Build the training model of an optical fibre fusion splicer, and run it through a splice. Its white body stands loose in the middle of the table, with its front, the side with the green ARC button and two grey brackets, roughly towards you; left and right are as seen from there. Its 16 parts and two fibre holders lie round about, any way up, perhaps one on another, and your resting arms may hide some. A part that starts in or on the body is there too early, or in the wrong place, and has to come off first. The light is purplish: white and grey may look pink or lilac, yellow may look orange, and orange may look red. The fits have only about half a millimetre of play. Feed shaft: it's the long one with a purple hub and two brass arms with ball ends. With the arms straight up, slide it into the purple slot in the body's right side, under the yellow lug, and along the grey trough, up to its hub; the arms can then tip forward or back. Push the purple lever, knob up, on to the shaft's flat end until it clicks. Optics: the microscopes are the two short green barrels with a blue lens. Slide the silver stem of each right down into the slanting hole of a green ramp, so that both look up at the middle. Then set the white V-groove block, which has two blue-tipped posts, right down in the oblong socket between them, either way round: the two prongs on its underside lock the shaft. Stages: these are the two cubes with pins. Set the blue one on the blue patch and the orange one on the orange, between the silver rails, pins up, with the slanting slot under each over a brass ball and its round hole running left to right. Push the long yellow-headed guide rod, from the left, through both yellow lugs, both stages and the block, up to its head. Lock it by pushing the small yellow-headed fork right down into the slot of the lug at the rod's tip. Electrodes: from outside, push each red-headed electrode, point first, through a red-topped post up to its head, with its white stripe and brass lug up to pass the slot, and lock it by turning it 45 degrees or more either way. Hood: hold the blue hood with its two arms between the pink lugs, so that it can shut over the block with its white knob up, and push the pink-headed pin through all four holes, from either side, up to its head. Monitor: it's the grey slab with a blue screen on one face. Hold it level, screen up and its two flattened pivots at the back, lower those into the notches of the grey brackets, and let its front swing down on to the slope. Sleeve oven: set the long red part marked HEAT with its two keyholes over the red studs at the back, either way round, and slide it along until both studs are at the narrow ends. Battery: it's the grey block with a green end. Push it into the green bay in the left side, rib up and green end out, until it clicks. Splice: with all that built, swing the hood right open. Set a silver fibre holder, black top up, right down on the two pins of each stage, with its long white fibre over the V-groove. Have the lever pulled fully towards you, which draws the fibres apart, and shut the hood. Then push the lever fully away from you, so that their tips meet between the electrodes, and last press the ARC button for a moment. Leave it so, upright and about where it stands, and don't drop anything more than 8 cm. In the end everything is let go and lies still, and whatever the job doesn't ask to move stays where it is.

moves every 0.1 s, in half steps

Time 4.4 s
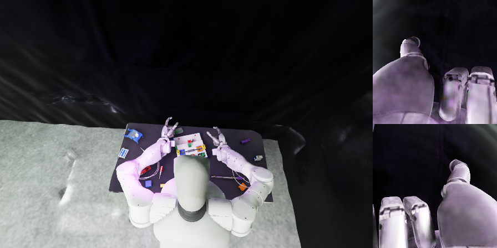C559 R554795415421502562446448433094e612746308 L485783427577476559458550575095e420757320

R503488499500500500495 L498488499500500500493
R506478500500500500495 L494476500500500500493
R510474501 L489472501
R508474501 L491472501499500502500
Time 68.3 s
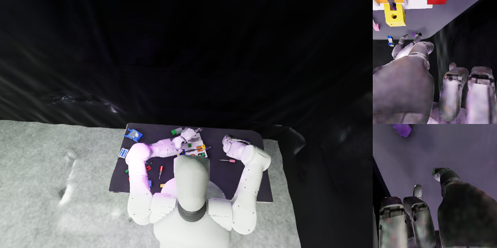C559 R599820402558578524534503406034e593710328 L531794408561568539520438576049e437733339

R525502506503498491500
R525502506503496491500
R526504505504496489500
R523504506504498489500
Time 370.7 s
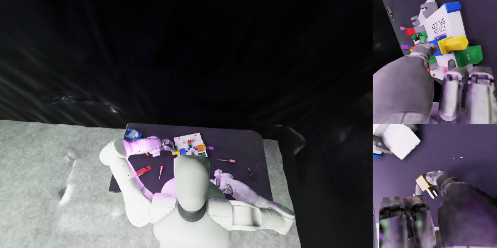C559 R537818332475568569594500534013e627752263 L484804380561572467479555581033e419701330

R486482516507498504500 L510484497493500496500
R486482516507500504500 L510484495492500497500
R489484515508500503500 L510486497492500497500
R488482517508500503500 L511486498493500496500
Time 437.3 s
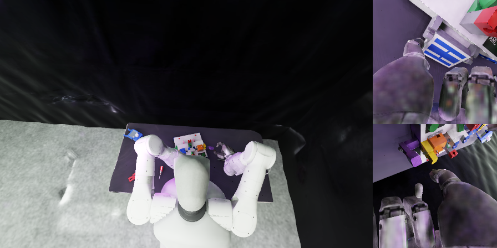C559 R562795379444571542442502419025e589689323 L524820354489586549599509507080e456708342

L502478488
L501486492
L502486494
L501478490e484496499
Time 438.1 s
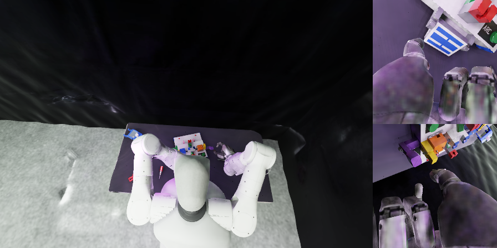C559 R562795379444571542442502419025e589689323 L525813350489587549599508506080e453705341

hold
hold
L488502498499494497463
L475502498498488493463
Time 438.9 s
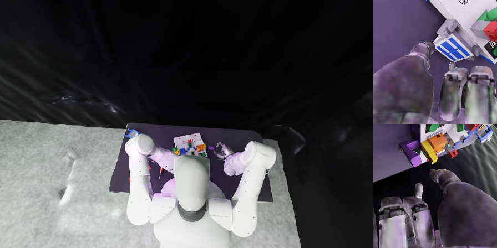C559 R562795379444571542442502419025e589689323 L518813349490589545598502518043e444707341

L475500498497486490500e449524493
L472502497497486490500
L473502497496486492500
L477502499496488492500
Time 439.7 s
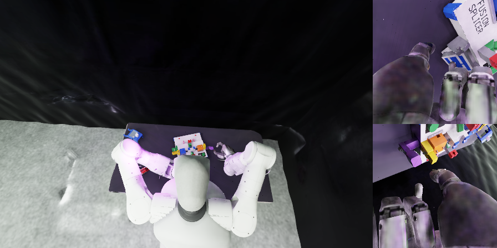C559 R562795379444571542442502419025e589689323 L507814348492592539592491538043e425714336

L477500499496488492500
L477500499498488493500
L473502497498488493500e455522476
L473502497496488492500e451526471
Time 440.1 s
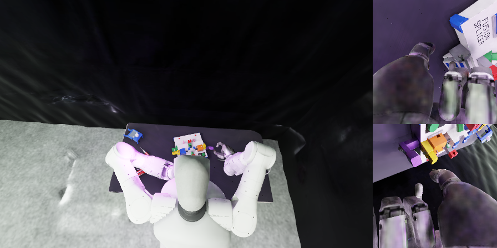C559 R562795379444571542442502419025e589689323 L501814347494593537588487546043e418716332

L471502499494486492500
L477500499496488492500
L477500499498488493500
L473502497499486491500
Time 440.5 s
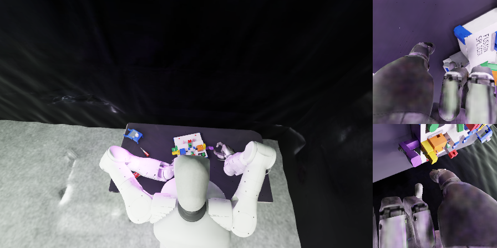C559 R562795379444571542442502419025e589689323 L497814347496594534583485553043e411718327

L473502497497486490500e459520465
L473502497496486492500e460520463
L475502498498488495500
L477500499498490493500
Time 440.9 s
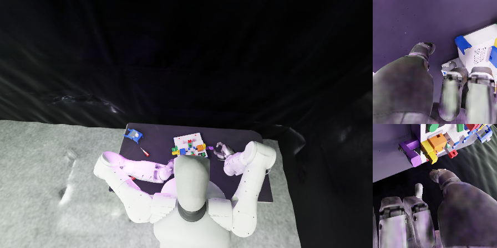C559 R562795379444571542442502419025e589689323 L491814347498595532576481562043e404721321

L473500497497488490500
L472500497497486490500
L473500499496486492500
L479502499498488493500e476514466
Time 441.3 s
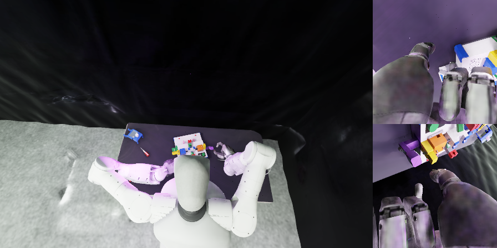C559 R562795379444571542442502419025e589689323 L485814346502596529568478570043e398722313

L477502499498488493500e475514462
L472502495496486492500
L473500497496486492500
L473502499496486492500
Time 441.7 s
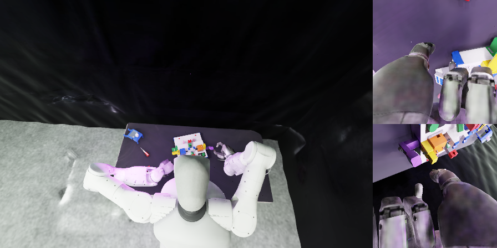C559 R562795379444571542442502419025e589689323 L480814346504596527561476576043e394724307

L477502499498490493500
L476500496498490493500
L473500497496486492500
L473502497497486490500
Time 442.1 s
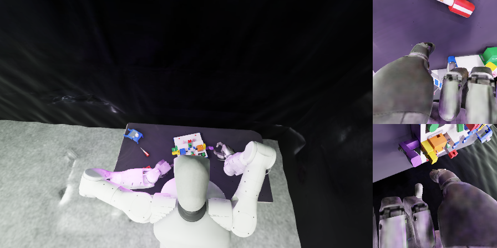C559 R562795379444571542442502419025e589689323 L474815345507596526551474582043e390724299

L473502497497486490500
L475502498498488495500
L478500497498490493500
L475500498497488490500
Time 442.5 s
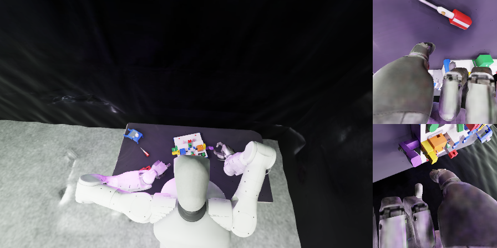C559 R562795379444571542442502419025e589689323 L470815344510596525543473586043e388724293

L471502499496486492500
L472502497496486492500
L478502497496488492500
L477500499498488493500
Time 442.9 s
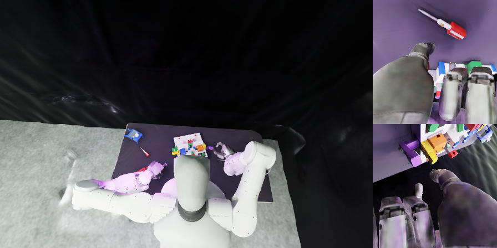C559 R562795379444571542442502419025e589689323 L463815344514596523531473591043e386724286

L473500497498488493500
L472502497496486492500
L472502497496486492500
L478502497496490492500
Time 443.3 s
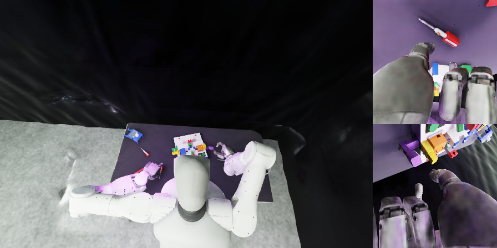C559 R562795379444571542442502419025e589689323 L458815344517596523522474594043e385724279

L478502497496488492500
L473500497496486492500
L472500497496486492500
L471500499499486491500
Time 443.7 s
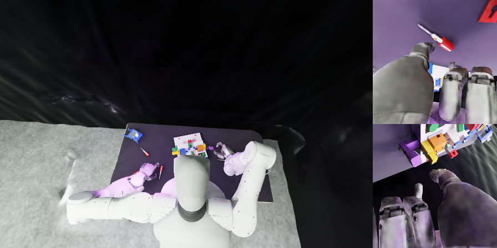C559 R562795379444571542442502419025e589689323 L452815343521595522509476597043e384724272

L477502499498490493500
L478502497496490494500
L473500497496486492500
L471502499499486491500
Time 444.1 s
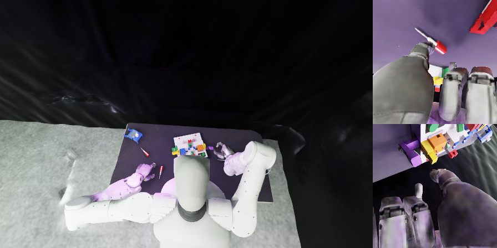C559 R562795379444571542442502419025e589689323 L447815343524594522499478597043e385724267

L473502499499486491500
L478500497496488492500
L478500497496490494500
L473502497496488492500
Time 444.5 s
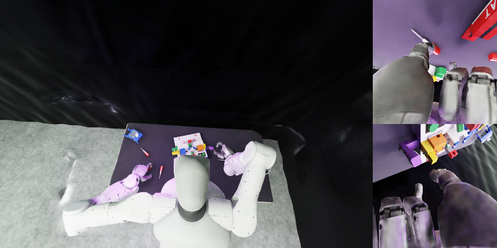C559 R562795379444571542442502419025e589689323 L441816342528594522489481597043e385724262

L472502497496486492500
L472500497498486493500
L477500499498490493500e500492494
L477502499498490493500e501490498
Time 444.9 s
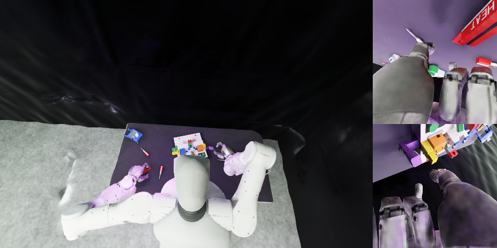C559 R562795379444571542442502419025e589689323 L436816342531592523480483596043e385723259

L476504496496488492500
L472502497496486492500
L472500497496486492500
L477500499498488493500
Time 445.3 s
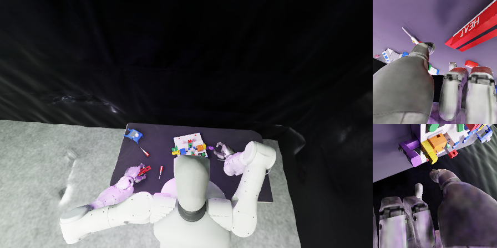C559 R562795379444571542442502419025e589689323 L430816341534591524469487594043e386723256

L477500499498490493500
L477500499498488493500e499488502
L477502499498488495500e498486506
L480504495496492494500
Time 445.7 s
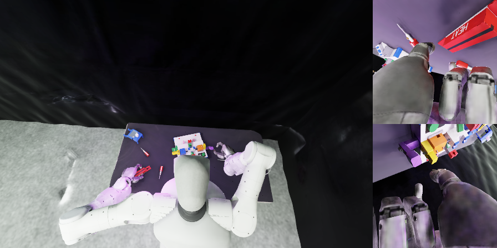C559 R562795379444571542442502419025e589689323 L425816341537590525460491591043e386721255

L484500499498492495500
L484500499499492496500
L487500500499494496500
L490500499499494497500e497490509
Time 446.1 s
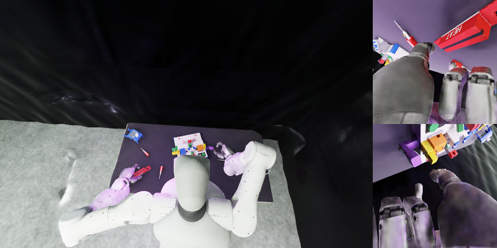C559 R562795379444571542442502419025e589689323 L423816341539589526456493589043e387721254

L488502498499494497500e496488511
L489504496497496497500
L490500499499496497500
L492500499499494497500
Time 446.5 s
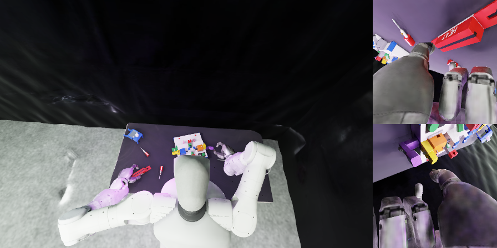C559 R562795379444571542442502419025e589689323 L420816340539588526452495588043e386720254

L492500499
L492500499499496497500e499490510
L492500499e498490512
L492502497499498497500
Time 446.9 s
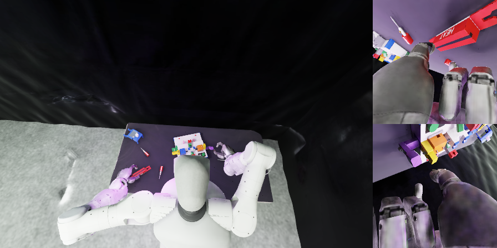C559 R562795379444571542442502419025e589689323 L418816340540587527449497586043e386718255

L492502499499496497500
L492502499499496497500
L492500499499496497500
L492500499499496497500
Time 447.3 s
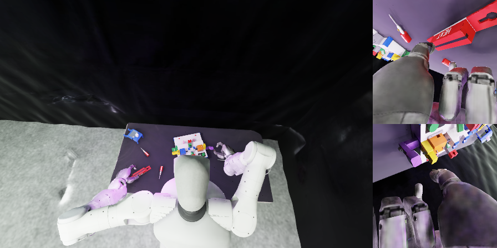C559 R562795379444571542442502419025e589689323 L416816340541587527447499585043e386718255

L492500499499496497500e499492510
L494500500e498490512
hold
hold
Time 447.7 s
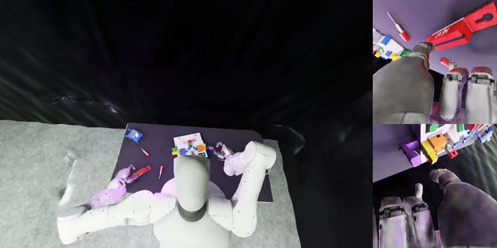C559 R562795379444571542442502419025e589689323 L415816340542587527445500584043e386717257

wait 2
L504512501502498501500
L509522503
L511524506
L511524506500498500500
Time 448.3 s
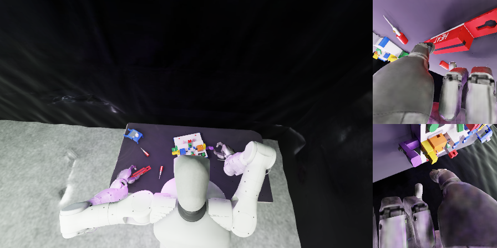C559 R562795379444571542442502419025e589689323 L417820341541587529445499583043e385719261

L508516503
L507514504
L508518507
L510520508
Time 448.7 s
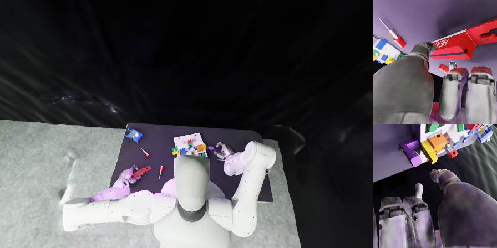C559 R562795379444571542442502419025e589689323 L419824342541586529444499583043e384721267

L509516505
L507512504
L503508503500500500475
L502502501500500500475
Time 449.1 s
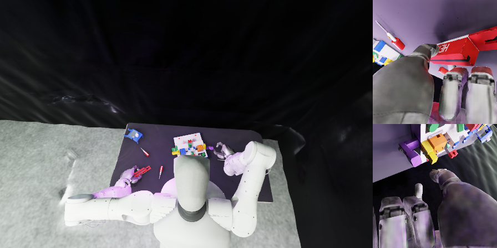C559 R562795379444571542442502419025e589689323 L420827343541586529444499583029e384722271

L500500500500500500494
hold
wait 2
L500488500500500500506
L500476500
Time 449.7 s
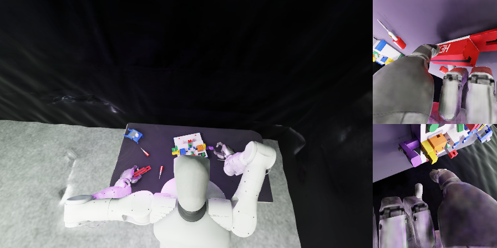C559 R562795379444571542442502419025e589689323 L420825343541586529444499583027e384721269

L498474499
L498474499
L498472499
L498474499
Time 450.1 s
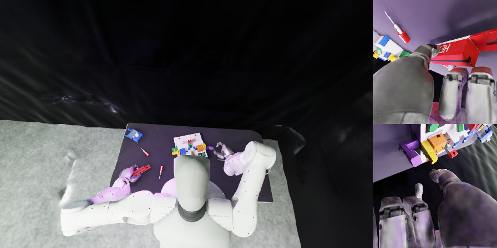C559 R562795379444571542442502419025e589689323 L420820343541586529444499583027e385719263

L498486499
hold
hold
hold
L505498510
